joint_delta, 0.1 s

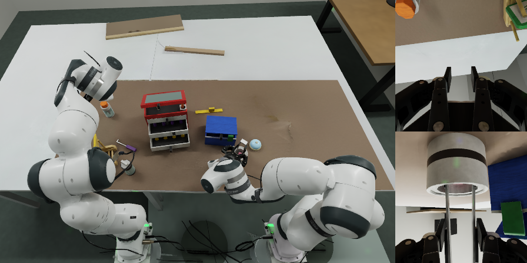R joints 49 -7 11 -150 -64 108 -39, 356 -170 109, 71 -54 -46, 62 79 3, 44. L joints 0 -3 5 -114 48 111 88, 546 614 279, 4 68 -73, -99 13 7, 33. Camera -143 49 1130, 51 0 -86, 0 -100 -1

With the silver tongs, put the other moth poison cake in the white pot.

R506434499499542483423500 L500500500500500500500501
